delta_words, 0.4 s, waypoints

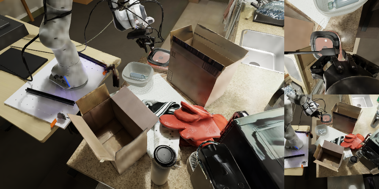R 50 759 1015, 33 93 -16, -85 37 38, 40. Camera 845, 0 77 64, 100 0 0

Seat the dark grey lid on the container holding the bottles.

R right 10 down 20 away 2 tipaway 0 open 1
